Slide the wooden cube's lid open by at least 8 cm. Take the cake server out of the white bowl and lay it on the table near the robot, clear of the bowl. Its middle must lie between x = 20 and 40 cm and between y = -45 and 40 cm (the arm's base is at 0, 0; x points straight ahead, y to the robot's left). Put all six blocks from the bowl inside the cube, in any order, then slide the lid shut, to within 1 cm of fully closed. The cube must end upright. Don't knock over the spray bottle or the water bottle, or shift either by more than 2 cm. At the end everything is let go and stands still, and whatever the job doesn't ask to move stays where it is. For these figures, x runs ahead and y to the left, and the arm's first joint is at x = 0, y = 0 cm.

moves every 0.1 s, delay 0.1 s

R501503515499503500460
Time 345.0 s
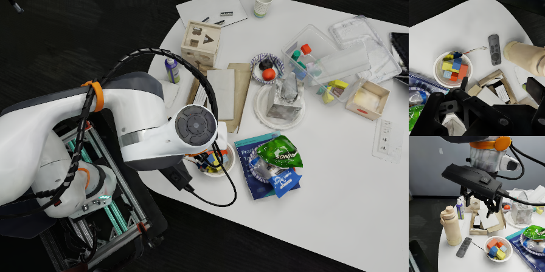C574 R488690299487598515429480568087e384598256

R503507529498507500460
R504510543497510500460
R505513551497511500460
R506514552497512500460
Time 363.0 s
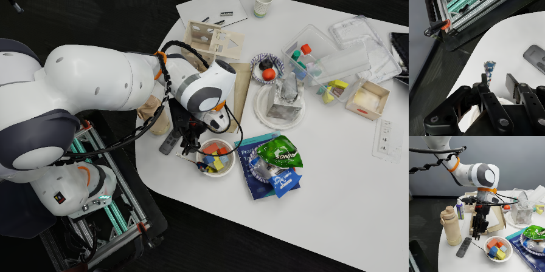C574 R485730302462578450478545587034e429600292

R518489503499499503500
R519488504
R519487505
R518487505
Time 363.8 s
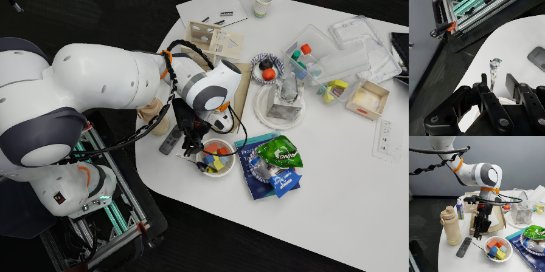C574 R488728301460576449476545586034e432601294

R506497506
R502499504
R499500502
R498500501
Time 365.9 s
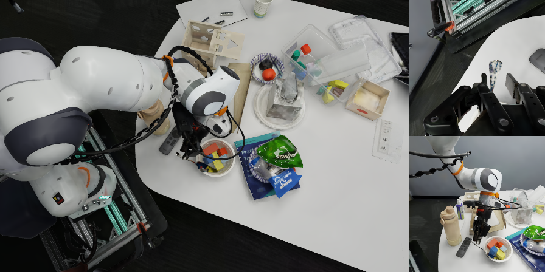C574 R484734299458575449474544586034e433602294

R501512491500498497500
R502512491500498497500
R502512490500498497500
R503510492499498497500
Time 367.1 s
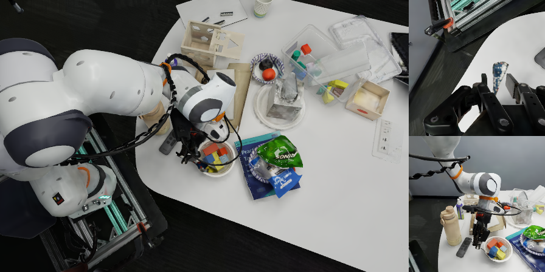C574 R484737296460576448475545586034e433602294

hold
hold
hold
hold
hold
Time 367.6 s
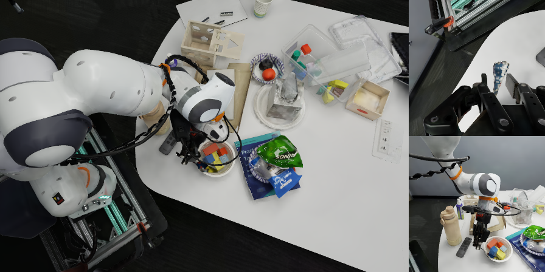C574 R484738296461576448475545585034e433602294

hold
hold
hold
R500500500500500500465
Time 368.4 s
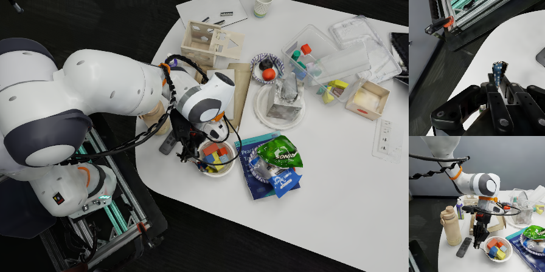C574 R484738296461576448475546585014e433601294

R500500500500500500486
R500500500500500500486
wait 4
R496490499
R492481498
R488472497501500499490
R484463496502500498490
R486464494505502491490
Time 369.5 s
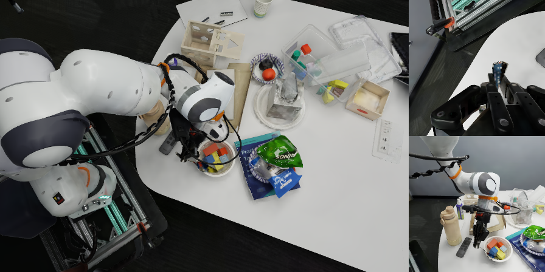C574 R483735296462576448475545585014e430600291

R489467492508504484490
R492473490511505479490
R494479490514506477490
R494483489516507476490
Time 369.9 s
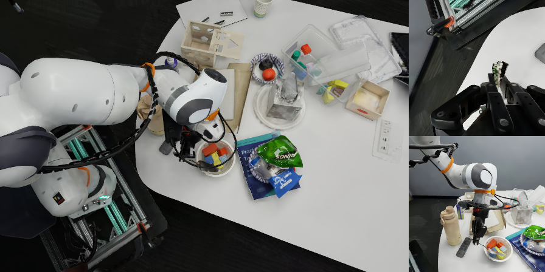C574 R484728294473585455486543589014e418596282

R496486489516507476490
R498491485516507476490
R501495482516507477490
R505505475515507479490
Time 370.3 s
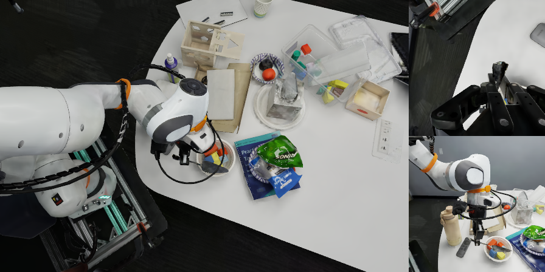C574 R486727291491595469500531595014e404594271

R509513469514507481490
R508514471512505485490
R510518470511505486490
R514519469511505486490
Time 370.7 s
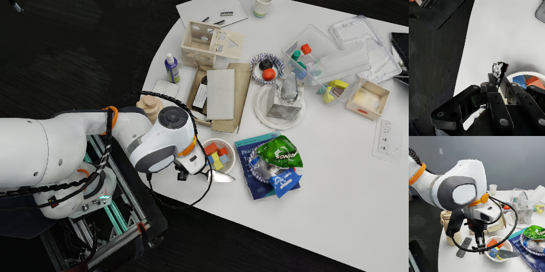C574 R489732283506598482510517598014e398594266

R515520469511505486490
R515527469510505488490
R514535471508505490490
R514541472507504491490
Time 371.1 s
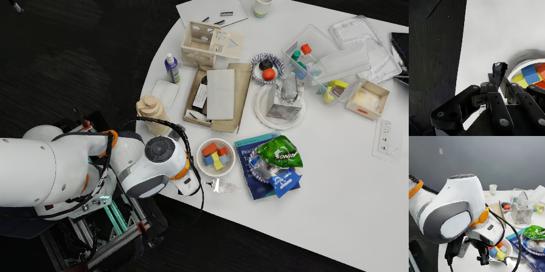C574 R493738275520598493516504599014e403594267

R510533479505503495490
R507539485503502498490
R508541489
R510541490500501501490e588525524
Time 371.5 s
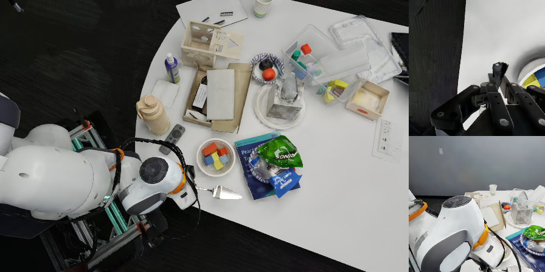C574 R494748272524597498518498598014e419596270

R511533489e573523525
R512524489e555519524
R514513492e537514519
R513505492
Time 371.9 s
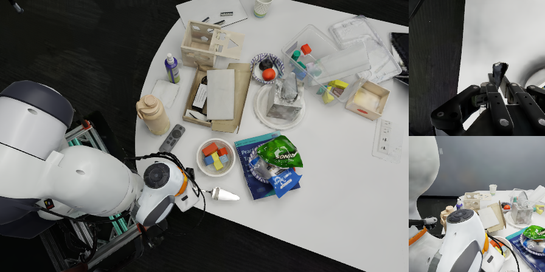C574 R493756271522598498519497598014e432599274

R512501491
R511499492
R510498493
R508499495
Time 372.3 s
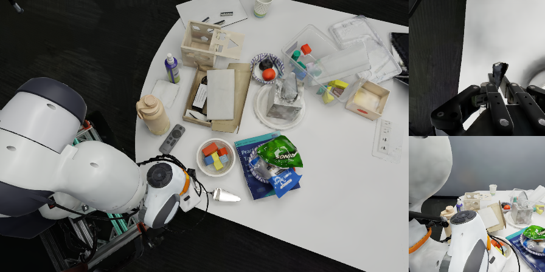C574 R495756270522597497519498598014e435601276

R505499497
R502500499
hold
hold
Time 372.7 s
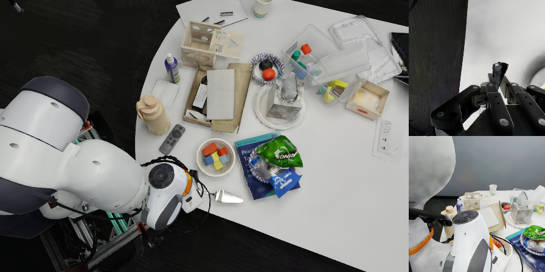C574 R496756269523597497519499598014e436601276

hold
hold
hold
R500500500501500500516
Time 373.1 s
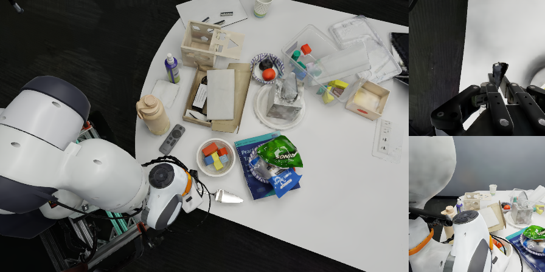C574 R496756269523597497519499598014e436601277

R500500500501500500516
R499500500500500500515
R499500499500500500507
hold
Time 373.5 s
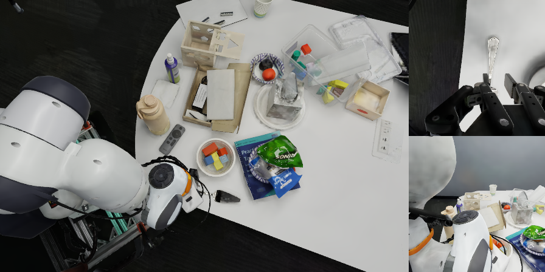C574 R496756270523597497519498598030e436601277

hold
hold
hold
hold
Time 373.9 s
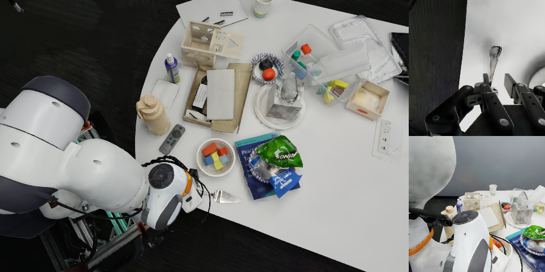C574 R496756269523597497519499598030e436601277

hold
hold
R498486502
R497471502
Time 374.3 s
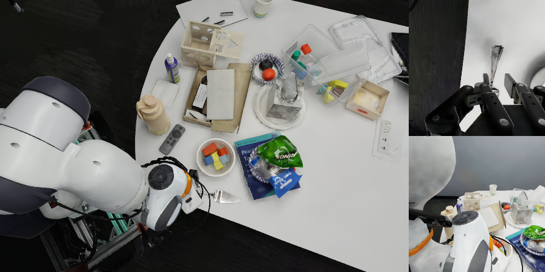C574 R496756269523597497519498598030e434600276

R497449506501503502500e399475458
R493430510502506504500e371478445
R492427521506512508500e378483446
R494428533510516510500e396490452
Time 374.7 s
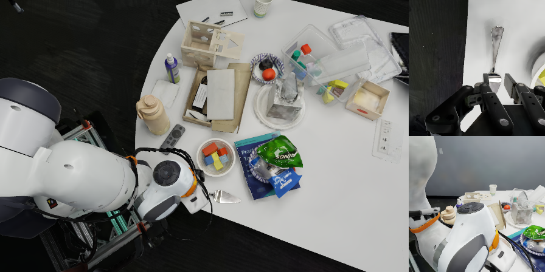C574 R502746267522597491527502596030e422597270

R498439543512519510513
R504454543511520511513
R510466538508522512510
R516472535506524513500
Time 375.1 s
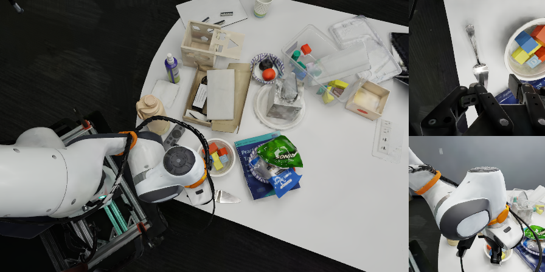C574 R505729277514599498547495588043e405595263

R519477535505525513500
R521481534504525513500
R515489525502518510500
R514496524501516509500
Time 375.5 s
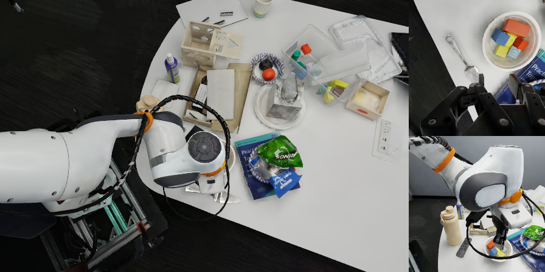C574 R512722285506600501567495574043e409595266

R511500523501516508500
R510501523501516508500
R507501520501512507500
R505502519501510506500
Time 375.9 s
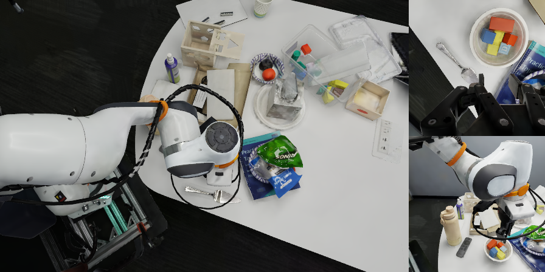C574 R517721289503600500577497564043e414595271

R503503518502509506500
R501504517502508505500
R500504517502508505500
R500504517502507505500
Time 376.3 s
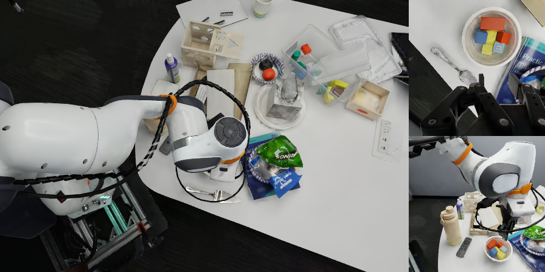C574 R520722291503600500582498557043e418595274

R500503518502507505500
R500503518502506505500
R498502516502505505500
R495502513502503505500
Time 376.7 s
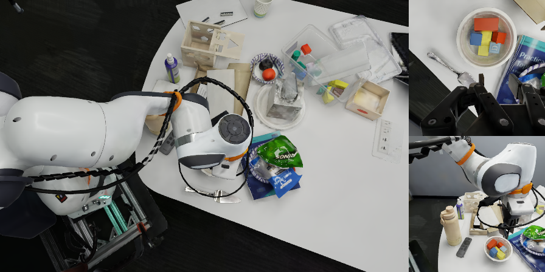C574 R522723293502600500585498553043e420595276

R493501512502502505500
R492500511502501504500
R492500511502501504500
R492500511502500504500
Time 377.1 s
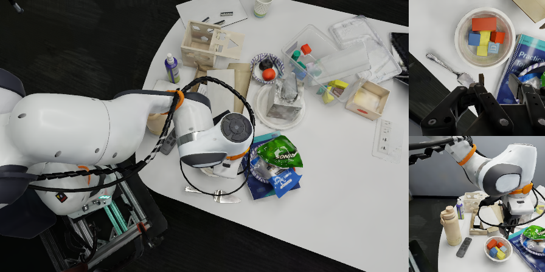C574 R522724294502600500586499552043e421596277

R493499510502500504500
R496499507
R498500503
hold
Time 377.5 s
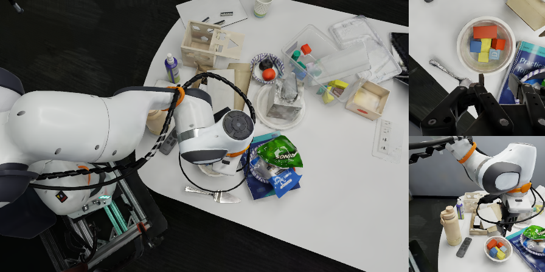C574 R520723297498600502586501551043e421596277

hold
hold
hold
hold
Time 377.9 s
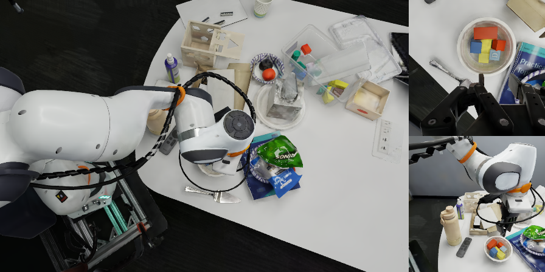C574 R520724297498600502586501551043e421596278

hold
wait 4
R502512503497502498500
R502524508495503496500
R504537513492505494500
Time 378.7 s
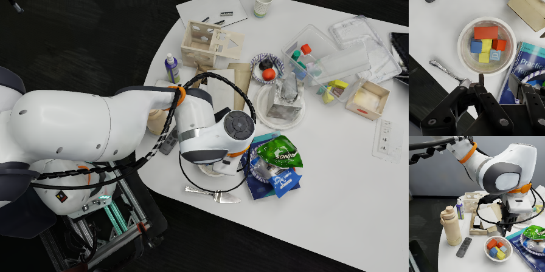C574 R520725296498600501586501551043e423596279

R503547517489505493500
R502549518488505493500
R502551516489504493500
R503551513490504492500
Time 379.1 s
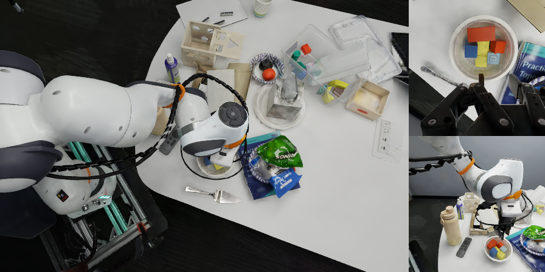C574 R521737301502600491588502547043e429599287

R503540508493503493500
R502536504495502495500
R502532501498501496500
R502522501499501496500
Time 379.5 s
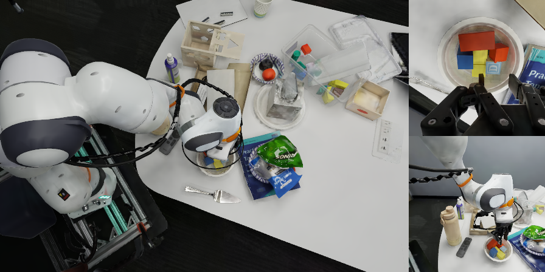C574 R522749302505599485589502545043e436603295

R503521501500501497500
R502519502501501497500
R503519502501501497500
R503515503
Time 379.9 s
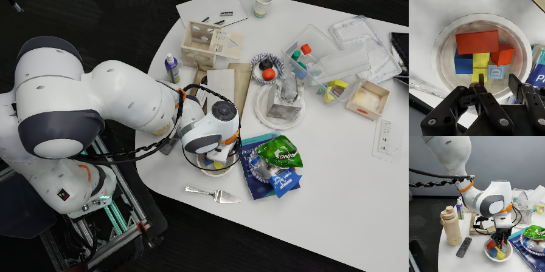C574 R522755301506598484590502544043e440606298

R503513503
R503511504
R503511504
R503511504
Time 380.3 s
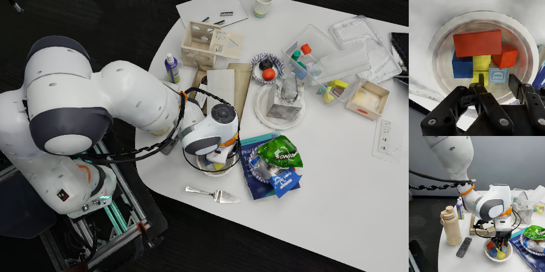C574 R522758300506598483590502544043e442608300

R503511504
R503511504
R503508504
R503505505
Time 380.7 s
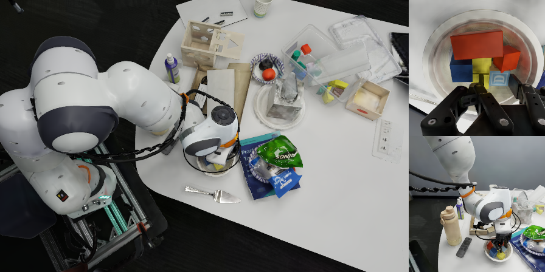C574 R522761300506598483590502543043e444609301

R502502505
R502501506
R502500506
R502500506
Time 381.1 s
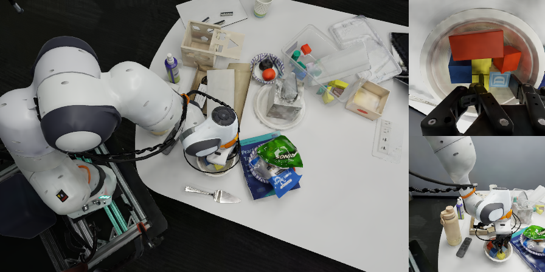C574 R523762300507598483590501543043e444610302

R501501504
R500501502
hold
R498500500
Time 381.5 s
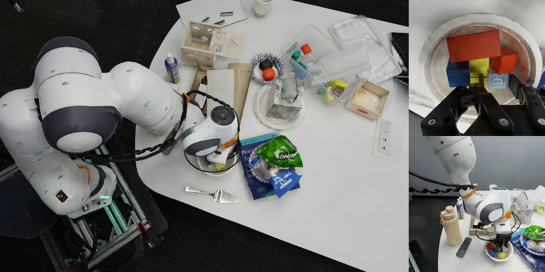C574 R524762301508598484590499544043e445610301

R497500500
R497500500
R497500500
R497500500
R498499500
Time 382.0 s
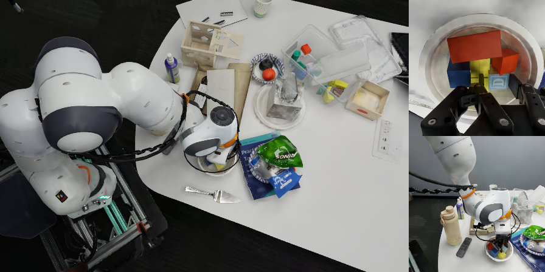C574 R523762301508598484590499544043e445610301

hold
hold
hold
R500498500500500500460
R500498500500500500460
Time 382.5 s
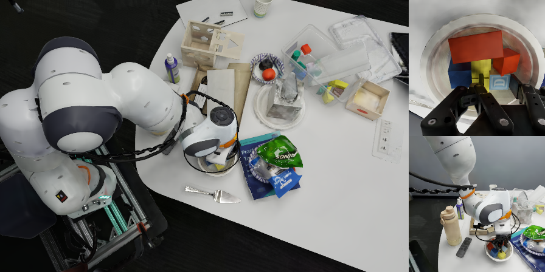C574 R523762301508598484590499544039e445610301

R500498500500500500461
R499498500500500501471
R499498500500500501471
R499498500500500501471
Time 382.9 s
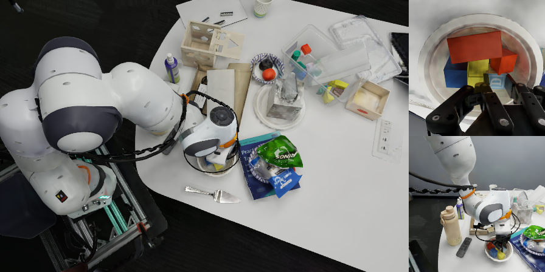C574 R523762301509598485590499544029e444610301

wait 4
R499485496
R499471492
R500453488
R500439486
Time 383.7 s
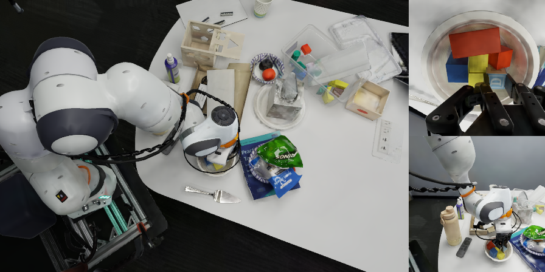C574 R524757300507599485590500543029e441607298

R495435503502499500490
R490437521504498501490
R486450535505498502490
R486462541505497502490
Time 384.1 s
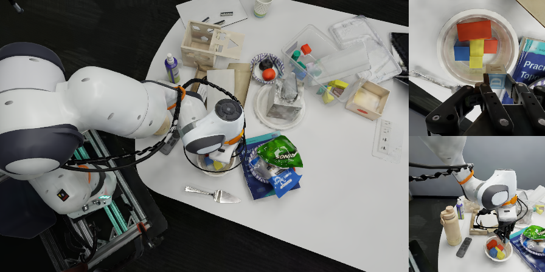C574 R523738303506599489589500545029e431600290

R488472542505498503490
R493484532503500502490
R496486532503500502490
R498486535502500502490
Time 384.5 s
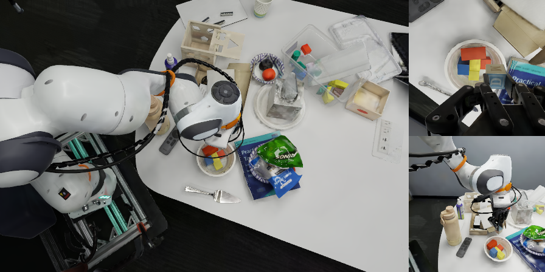C574 R518731315503600495588500548029e425597286

R498484541503500502490
R500487534
R500488536502500501490
R499490538
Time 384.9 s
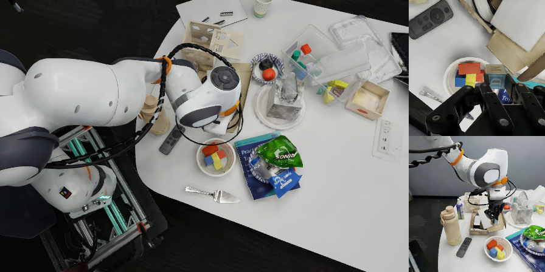C574 R516726325501600499587500550029e423597286

R498490544501501501490
R500493536
R500496538500501500490
R501499540
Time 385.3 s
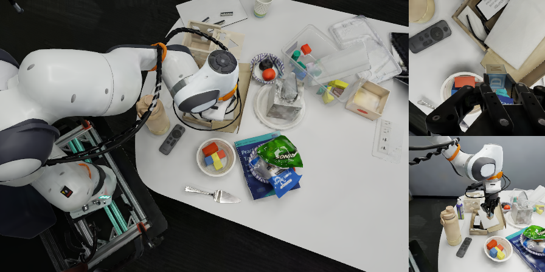C574 R513723337500600501586499552029e423597288

R500501545499501500490
R502503538
R503506540497502500490
R504508541497502500490
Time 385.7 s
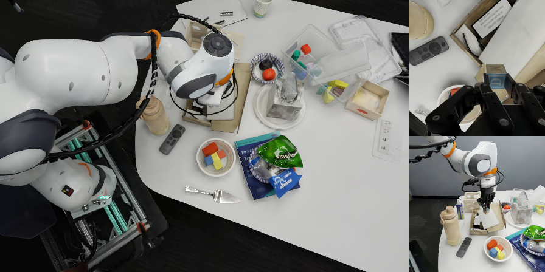C574 R510721348500600503584498554029e423597291

R504508547497502500490
R505509540497502500490
R505509542497502500490
R504510543497502500490
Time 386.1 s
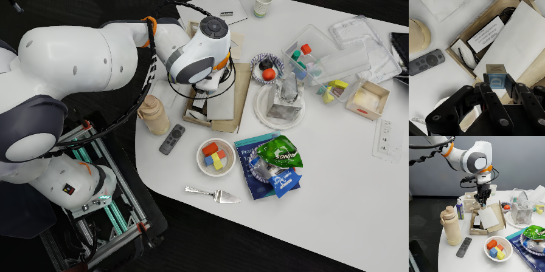C574 R508720359500600503583499555029e424599295

R503509548497502500490
R504510540497502499490
R504510543497502499490
R504511545497502499490
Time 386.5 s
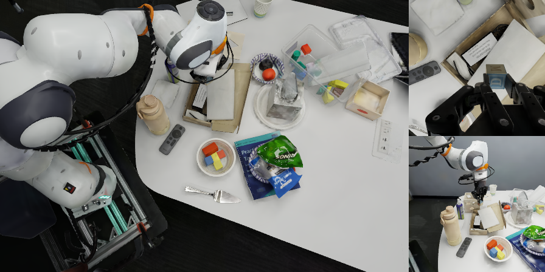C574 R506720371500600502582499557029e425601300

R503510550498502500490
R504511542498503500490
R504512543498502500490
R503512545497502499490
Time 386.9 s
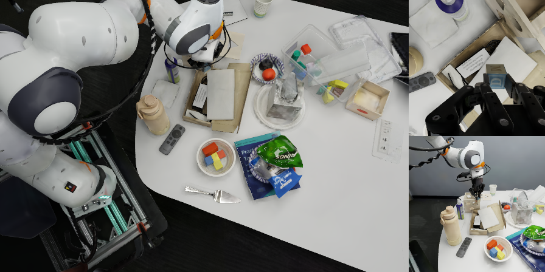C574 R504720382499600503582499558029e426603306

R502511551497502499490
R503512543497502499490
R502513545497502500490
R503513546498502500490
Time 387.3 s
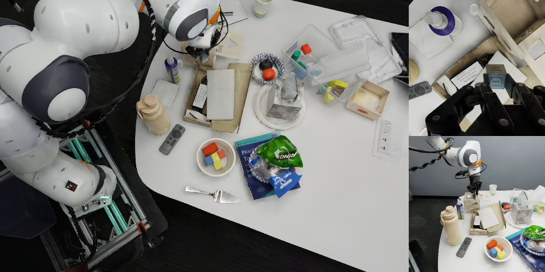C574 R502719394500600502580499559029e428606312

R502513551498502500490
R503513544498502499490
R502514545497502499490
R502515544497502499490
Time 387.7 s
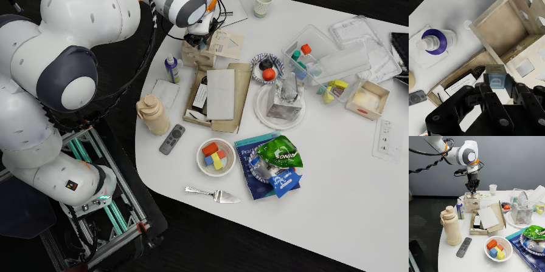C574 R500719405499600502579499561029e429610318

R503515544498502499490
R503515541498503499490
R504516533498503499490
R504516528498503499490
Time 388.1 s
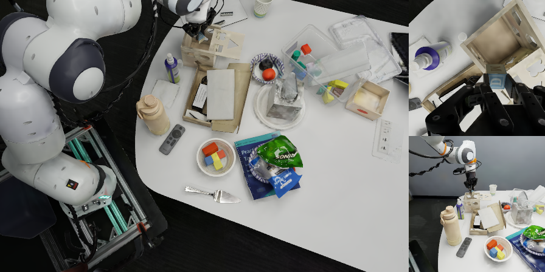C574 R499718415500600502579499562029e430614323

R505515525498503500490
R504515522498503500490
R504515521498503500490
R504515519498503499490
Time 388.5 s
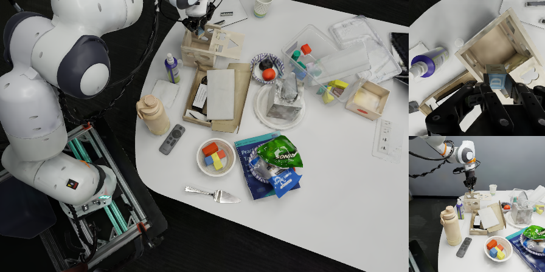C574 R499718419499600502578500562029e431617326

R503516519498504499490
R503516518498504499490
R503516516498503499490
R504516513498503499490
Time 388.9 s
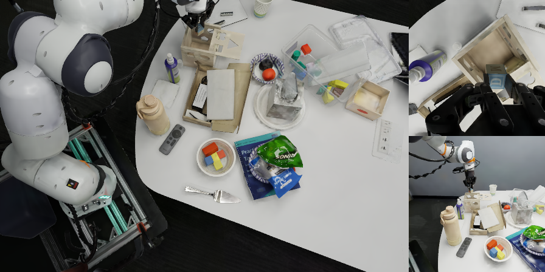C574 R498718423499600502578499563029e431618327

R504516510498503499490
R504516508498504499490
R504515508498504499490
R504515507498504499490
